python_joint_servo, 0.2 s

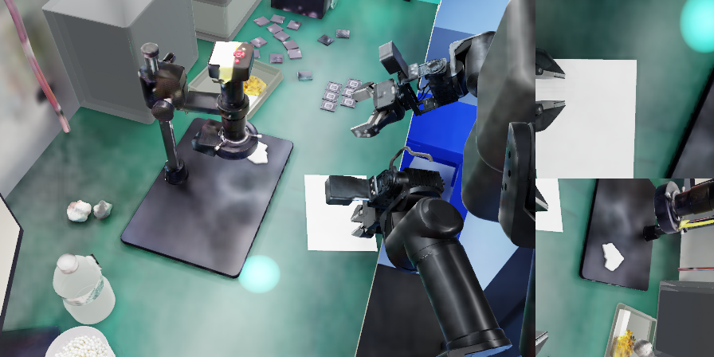R joints 57 -8 -2 -144 -4 30 4, 259 -217 126, 81 14 -56, 16 -99 -1, 107. L joints 12 29 -53 -127 83 15 79, 182 13 54, 29 -14 -95, 25 -94 21, 23. Camera 221 593 889, 17 -60 -78, -96 -28 1
right.servo_j([0.994, -0.148, -0.029, -2.518, -0.073, 0.521, 0.073])
right.gripper.move(0.107)
left.servo_j([0.216, 0.506, -0.921, -2.209, 1.446, 0.255, 1.380])
left.gripper.move(0.023)

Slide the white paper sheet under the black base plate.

left.servo_j([0.240, 0.511, -0.901, -2.216, 1.435, 0.276, 1.394])
left.gripper.move(0.024)
